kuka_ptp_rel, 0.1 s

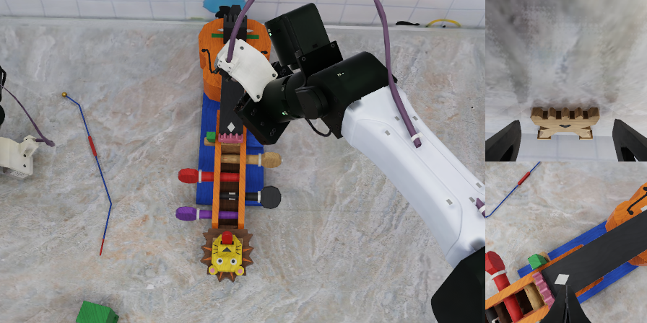R joints 30 116 109 -48 -18 -23, 427 -1 192, 34 52 -78, 85 -52 2, 0. L joints 10 130 97 -57 -31 91, 400 473 20, -10 51 -85, -98 -19 0, 65. Camera 1 8 841, 47 -2 -88, 1 -100 2

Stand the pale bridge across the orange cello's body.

L: PTP_REL {A1 0.04, A2 -0.02, A3 -0.01, A4 0.05, A5 0.01, A6 0.06}
L: GRIP(66.2)
